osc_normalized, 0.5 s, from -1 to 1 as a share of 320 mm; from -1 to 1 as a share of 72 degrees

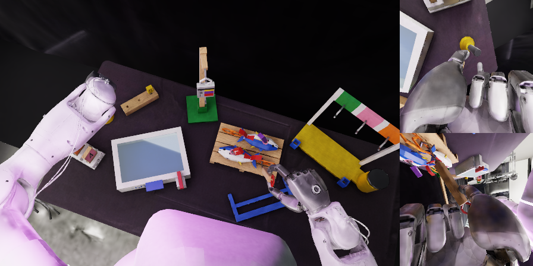R 396 -116 184, 24 70 -67, -87 -15 -47, 16, tips -47 -81 193, -46 -107 194, -27 -77 97, -7 -80 91, 11 -88 81. L 500 471 126, -16 47 -87, 94 33 0, 35, tips -50 73 194, -49 116 194, -27 77 97, -6 80 92, 12 87 83. Camera 179 28 1032, 32 10 -94, 28 -96 0

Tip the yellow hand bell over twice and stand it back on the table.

[0.019, 0.000, 0.015, 0.000, 0.000, 0.000, 1.00, 0.000, 0.000, 0.000, 0.000, 0.000, 0.000, 0.000, 0.000, 0.000, 0.000, 0.000, 0.000, 0.000, 0.000, 0.000, 0.000, 0.000, 0.000, 0.000, 0.000, 0.000, 0.24, 0.000, 0.000, 0.000, 0.000, 0.000, 0.000, 0.000, 0.000, 0.000, 0.000, 0.000, 0.000, 0.000, 0.000, 0.000]
